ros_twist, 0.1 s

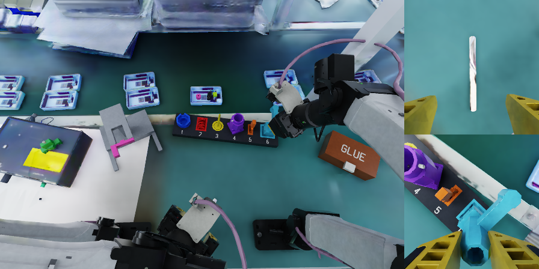R 279 -214 93, 33 24 -91, 60 -80 0, 26. L 23 19 70, 35 -28 -89, -62 -78 1, 69. Camera 22 2 590, 41 -1 -91, -2 -100 0

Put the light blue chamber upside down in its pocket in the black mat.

right_twist: {linear: {x: 0.008, y: -0.003, z: -0.046}, angular: {x: 0.00, y: 0.00, z: 0.00}}
right_gripper: {position: 0.009}
left_twist: {linear: {x: 0.000, y: 0.000, z: 0.000}, angular: {x: 0.00, y: 0.00, z: 0.00}}
left_gripper: {position: 0.070}
